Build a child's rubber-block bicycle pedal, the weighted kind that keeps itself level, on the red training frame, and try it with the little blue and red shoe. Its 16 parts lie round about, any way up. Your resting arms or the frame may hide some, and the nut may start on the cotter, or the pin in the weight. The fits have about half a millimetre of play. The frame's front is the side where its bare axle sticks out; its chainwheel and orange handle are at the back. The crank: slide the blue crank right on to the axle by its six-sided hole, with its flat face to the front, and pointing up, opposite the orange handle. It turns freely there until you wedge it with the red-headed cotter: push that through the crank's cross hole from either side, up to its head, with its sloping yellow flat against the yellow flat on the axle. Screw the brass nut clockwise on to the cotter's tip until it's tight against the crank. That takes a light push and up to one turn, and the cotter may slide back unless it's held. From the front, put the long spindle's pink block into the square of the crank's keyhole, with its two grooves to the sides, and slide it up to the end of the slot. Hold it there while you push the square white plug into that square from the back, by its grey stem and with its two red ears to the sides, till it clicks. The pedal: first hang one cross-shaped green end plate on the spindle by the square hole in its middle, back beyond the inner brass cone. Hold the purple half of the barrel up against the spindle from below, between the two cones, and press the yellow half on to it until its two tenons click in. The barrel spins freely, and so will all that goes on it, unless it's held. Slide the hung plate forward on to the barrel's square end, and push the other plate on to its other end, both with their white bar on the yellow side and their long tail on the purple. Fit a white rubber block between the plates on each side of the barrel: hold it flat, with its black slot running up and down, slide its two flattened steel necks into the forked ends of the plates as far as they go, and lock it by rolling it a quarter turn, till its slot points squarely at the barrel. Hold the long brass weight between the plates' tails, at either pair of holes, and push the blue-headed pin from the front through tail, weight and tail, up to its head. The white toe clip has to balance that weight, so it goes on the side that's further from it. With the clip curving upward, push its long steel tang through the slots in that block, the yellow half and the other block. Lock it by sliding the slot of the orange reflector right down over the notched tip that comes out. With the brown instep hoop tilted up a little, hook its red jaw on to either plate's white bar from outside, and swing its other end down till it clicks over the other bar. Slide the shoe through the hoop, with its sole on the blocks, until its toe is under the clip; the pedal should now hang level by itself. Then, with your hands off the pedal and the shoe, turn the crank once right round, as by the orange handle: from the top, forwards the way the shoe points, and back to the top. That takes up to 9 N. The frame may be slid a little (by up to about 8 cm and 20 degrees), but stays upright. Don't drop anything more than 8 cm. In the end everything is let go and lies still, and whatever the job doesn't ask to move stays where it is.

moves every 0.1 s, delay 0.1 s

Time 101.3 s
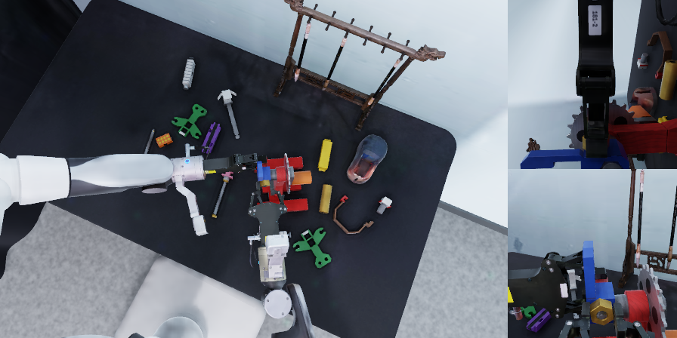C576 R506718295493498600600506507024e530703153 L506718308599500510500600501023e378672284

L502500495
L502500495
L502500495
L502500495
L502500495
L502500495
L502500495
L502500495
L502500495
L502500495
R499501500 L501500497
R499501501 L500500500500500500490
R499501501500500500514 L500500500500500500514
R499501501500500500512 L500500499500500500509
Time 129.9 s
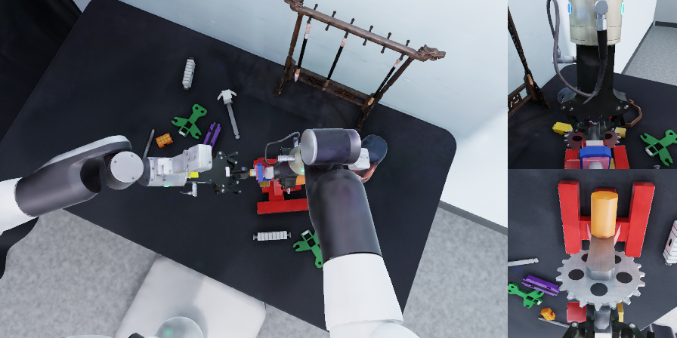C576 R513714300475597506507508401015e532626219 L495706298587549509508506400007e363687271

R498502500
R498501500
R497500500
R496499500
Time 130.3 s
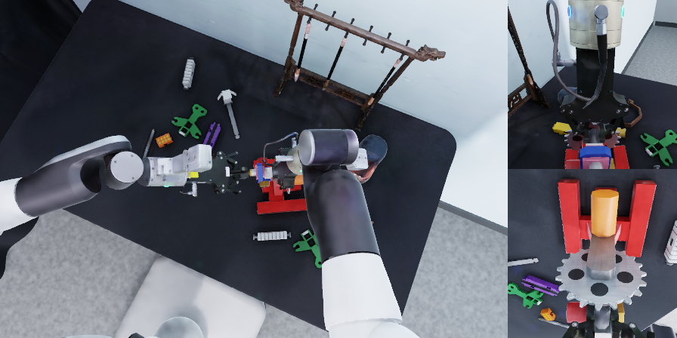C576 R513714300475597506507508401015e532626219 L495706298587549509508506400007e363687271

R496498500
R496498500
R496498501
R496498501
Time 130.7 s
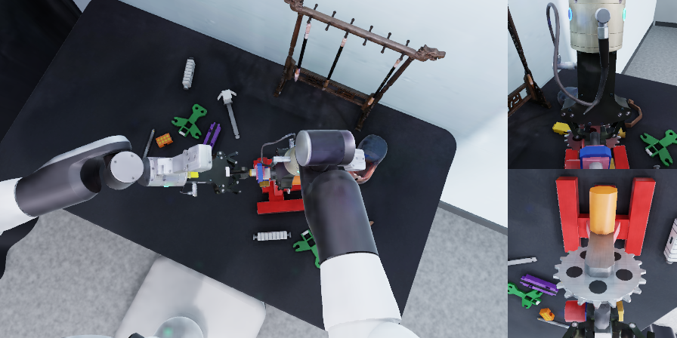C576 R512714299475597506507508401015e531626219 L495706298587549509508506400007e363687271

R496498501
R497498501
R497498501
R497498501
R497498501
R497498501
R497498501
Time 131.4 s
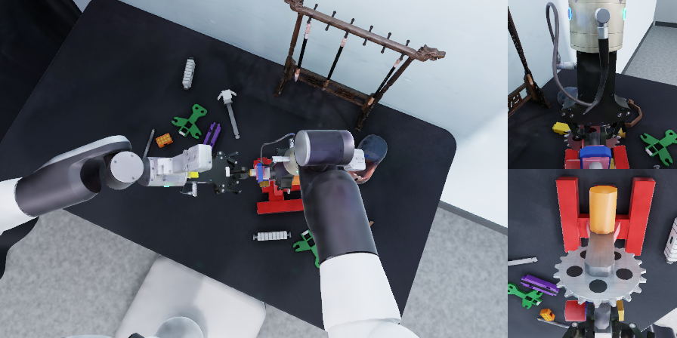C576 R511714299476597506506508401015e531626219 L495706298587549509508506400007e363687271

hold
hold
hold
R498500499500501501490
R496500499
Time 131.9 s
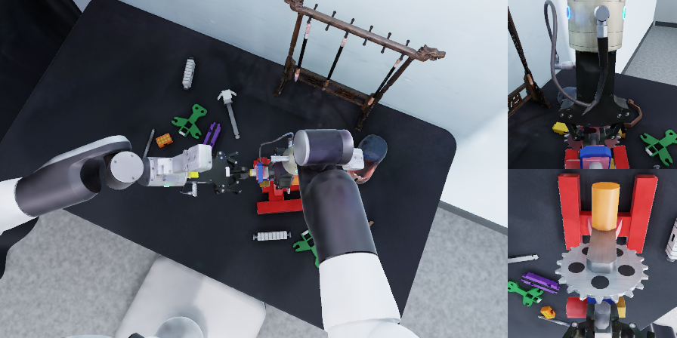C576 R510714299475597506507508401015e531626219 L495706298587549509508506400007e363687271

R495500500
R497500500500500501490
hold
hold
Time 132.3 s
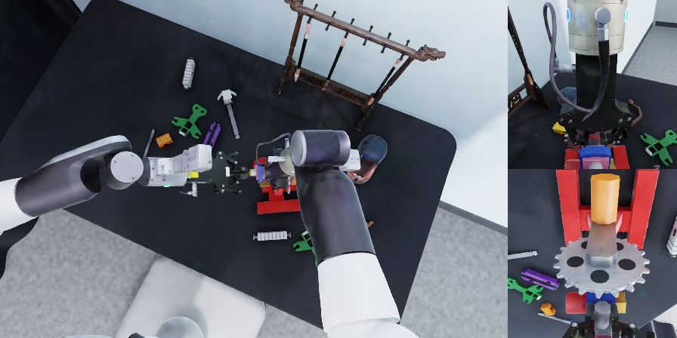C576 R508714299474596506506508401015e531626219 L495706298587549509508506400007e363687271

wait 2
R500500500
R498500500
R497500499
R497500499 L500499500
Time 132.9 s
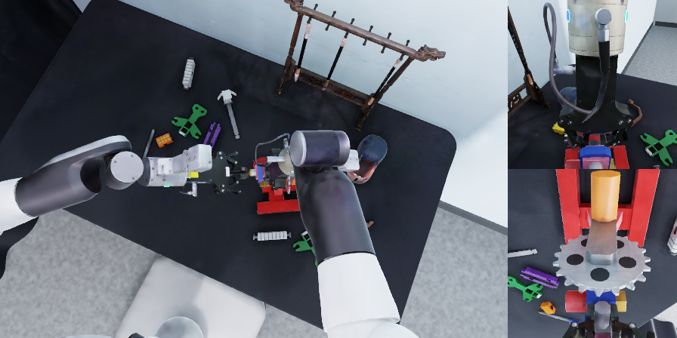C576 R508714299473596506506508401015e531626219 L495706298587549509508506400007e363687271

R496500499
R495501499499499500490 L501499500
R495501499
R495501499
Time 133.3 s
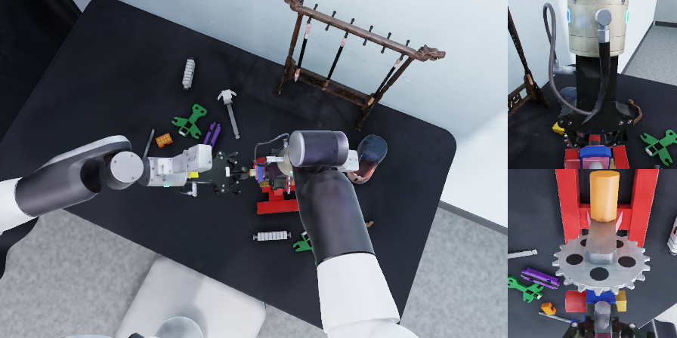C576 R508714299474596506506508400015e531625219 L495706297587549509508506400007e363687271

R495500499
R495500499
R495501499
R495501499
R495500499
R495500499
R495501499
R495501499
R495500499
R495500499
R495500499
R497500499
R500500500500500500490 L499500500
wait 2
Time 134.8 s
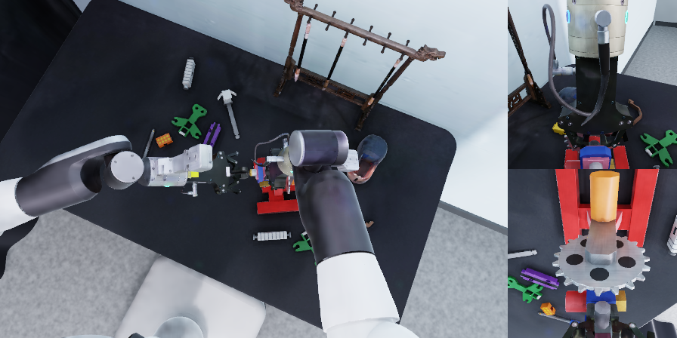C576 R508714299474596506506508400015e531625220 L495706297587549509508506400007e363687271

hold
hold
R499500500500500500514
R499500500500500500507
R500500500500500500505
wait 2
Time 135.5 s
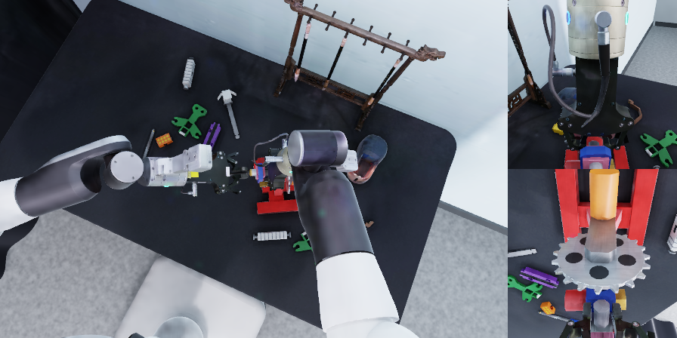C576 R507714299473596506506508400022e531625220 L495706297587549509508506400007e363686271

hold
L500500500500500500514
L500500500500500500509
L498504501500500502507
L497510500499500503500
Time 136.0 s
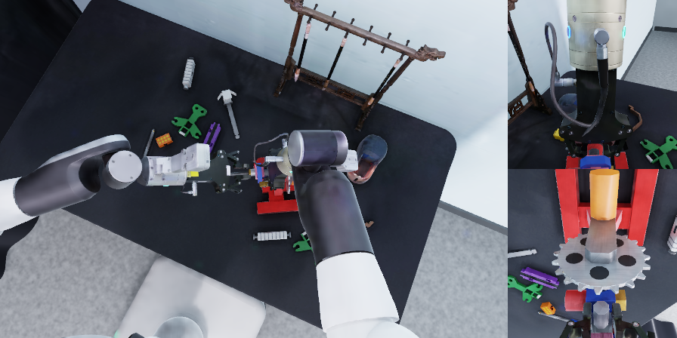C576 R507714299473596506506508400022e531625220 L495703297588547509507506400016e363686271

L498508501
L498506501
R502494499 L494500500
R504488499 L489496499
